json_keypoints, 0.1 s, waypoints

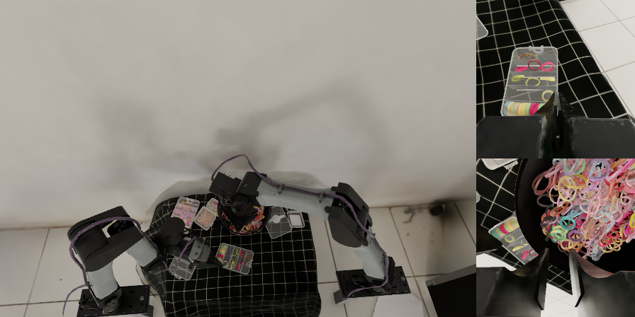R 191 -3 72, 8 19 -98, 58 -81 -11, 26. L 81 74 26, -34 -91 -24, -94 35 1, 1. Camera -137 14 993, 54 -2 -84, -7 -100 -2
{"right": {"points": [181.9, -25.4, 189.9, 177.8, 15.7, 74.9, 204.7, -21.7, 69.9]}, "left": {"points": [122.3, 183.3, 55.7, 71.6, 78.0, 26.4, 91.2, 70.7, 26.3]}}

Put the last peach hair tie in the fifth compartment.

{"right": {"points": [184.6, -30.0, 187.5, 182.2, 5.5, 70.6, 207.4, -32.8, 67.5]}, "left": {"points": [121.7, 183.0, 56.1, 72.1, 77.3, 26.6, 90.9, 70.5, 26.4]}}
